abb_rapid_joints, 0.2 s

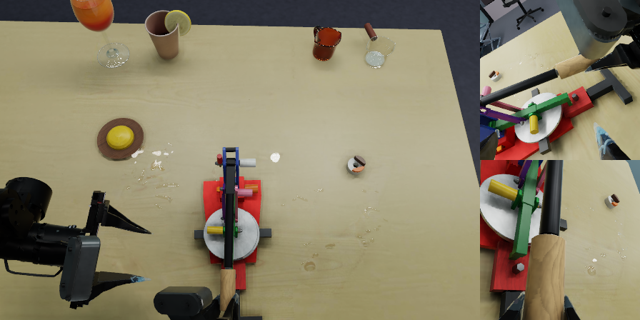R joints 78 125 92 -80 60 81, 218 8 90, 79 -37 -49, -9 -86 51, 24. L joints 1 101 67 -70 71 133, 280 139 148, -7 -94 -33, -87 21 -44, 69. Camera 158 -11 746, 42 0 -91, -1 -100 0
T_ROB_R: MoveAbsJ [78.5,125.3,92.2,-80.3,59.9,81.4], vmax, fine, tool0;
T_ROB_R: g_MoveTo 23.6;
T_ROB_L: MoveAbsJ [1.1,100.8,67.2,-69.9,70.7,132.6], vmax, fine, tool0;
T_ROB_L: g_MoveTo 68.7;

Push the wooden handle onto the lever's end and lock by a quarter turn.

T_ROB_R: MoveAbsJ [78.2,124.6,92.1,-79.7,60.0,81.8], vmax, fine, tool0;
T_ROB_R: g_MoveTo 0.0;
T_ROB_L: g_MoveTo 70.4;
